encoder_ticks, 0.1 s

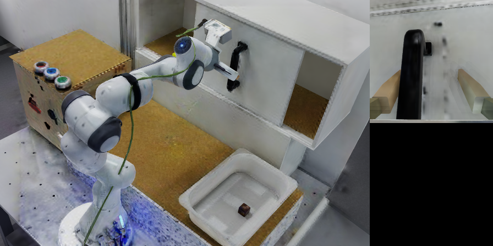R joints 19 -29 -26 -129 -24 152 -121, 568 -116 386, 78 -11 -62, 14 99 -1, 80. Camera -619 -875 1287, 59 48 -65, 67 -74 7
2260,1715,1749,583,1777,3776,671,80

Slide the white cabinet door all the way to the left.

2248,1691,1811,558,1760,3768,726,80
